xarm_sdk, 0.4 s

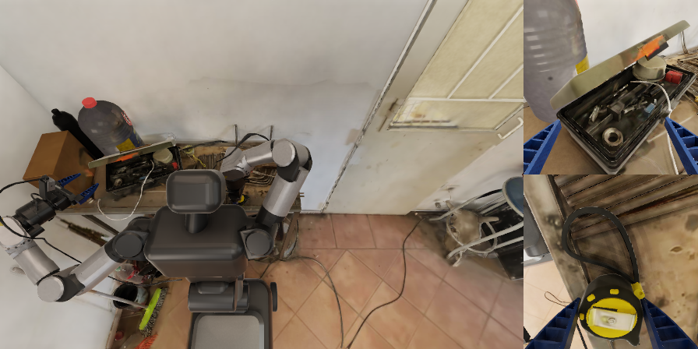R 241 -110 37, 0 0 -100, 97 -25 0, 58. L 245 516 215, 85 -46 -24, -47 -88 0, 102. Camera -267 -208 1029, 55 -1 -84, -2 -100 0
right.set_servo_cartesian([241.4, -109.9, 37.0, -179.8, 0.3, 75.5])
right.set_gripper_position(480)
left.set_servo_cartesian([244.9, 516.5, 214.7, -179.9, -75.9, -28.3])
left.set_gripper_position(850)

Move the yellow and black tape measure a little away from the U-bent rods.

right.set_servo_cartesian([239.2, -106.9, 26.7, -179.9, 0.2, 74.9])
right.set_gripper_position(137)
